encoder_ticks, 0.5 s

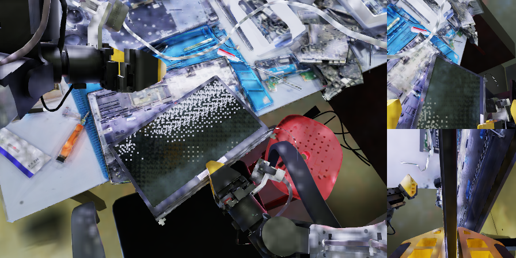R joints 69 131 45 77 44 91, 275 -9 52, 91 41 -11, -7 -13 -99, 8. L joints -21 119 92 -14 53 -12, 447 96 182, 16 -90 -40, -63 -40 66, 94. Camera 157 109 591, 35 -16 -92, -19 -98 10
2828,3539,2566,2923,2552,3080,8,1813,3397,3093,1884,2647,1917,94

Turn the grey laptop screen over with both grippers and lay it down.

2768,3293,2396,2914,2289,3071,0,1839,3305,2921,2105,2742,1628,94
